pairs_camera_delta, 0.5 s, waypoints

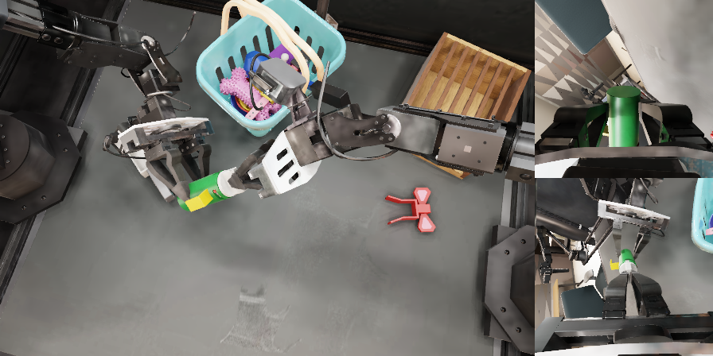R -41 2 522, -78 25 57, 45 -40 80, 9. L -104 22 567, 36 93 0, 52 -20 83, 38. Camera 700, -1 -29 -96

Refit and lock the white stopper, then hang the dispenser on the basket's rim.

R: position x=+1 y=+0 z=-2 rotation rx=-0.1 ry=+0.0 rz=+0.1 grip=-9 | L: position x=-1 y=+1 z=+2 rotation rx=+0.4 ry=+0.0 rz=+0.3 grip=+21
